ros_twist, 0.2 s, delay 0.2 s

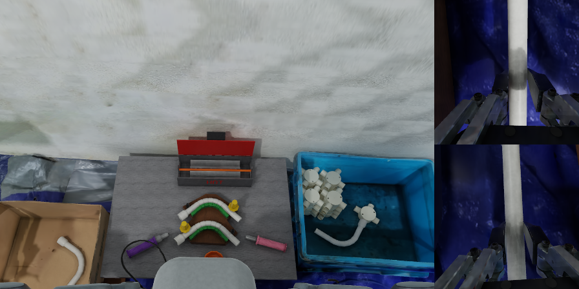R 138 -179 68, 5 42 -91, 100 -4 3, 22. L 148 147 70, 9 -29 -95, -99 3 -10, 22. Camera -16 -6 1555, 49 -2 -87, 0 -100 2

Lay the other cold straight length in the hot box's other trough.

right_twist: {linear: {x: 0.004, y: -0.003, z: 0.081}, angular: {x: -0.02, y: -0.09, z: 0.09}}
right_gripper: {position: 0.000}
left_twist: {linear: {x: -0.001, y: -0.002, z: 0.001}, angular: {x: 0.00, y: 0.00, z: 0.00}}
left_gripper: {position: 0.000}
